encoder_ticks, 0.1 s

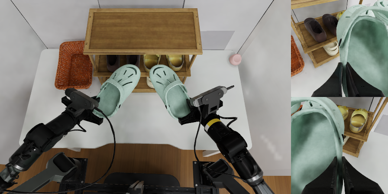R joints 32 45 -46 -7 40 11, 234 -178 340, 73 39 -56, 45 -89 -3, 6. L joints -40 43 -46 10 39 -13, 225 167 347, 71 -42 -57, -49 -87 5, 6. Camera -25 -31 1021, 37 2 -93, 4 -100 -1
2409,2558,1530,1963,2498,2175,6,1597,2542,1530,2166,2497,1897,6

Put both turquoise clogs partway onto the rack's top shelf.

2497,2641,1320,1828,2647,2337,0,1517,2619,1322,2301,2656,1744,0
